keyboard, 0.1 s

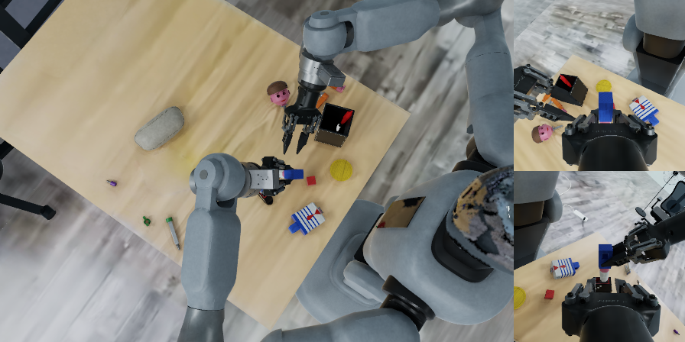R 73 1074 300, -23 67 -71, -90 -43 -11, 35. L 71 1088 242, 54 81 23, 3 26 -97, 24. Camera 1356, -1 97 22, 100 1 0

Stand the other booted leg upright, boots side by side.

R> x1 L> d1 r1 w2 e1 j1 x24
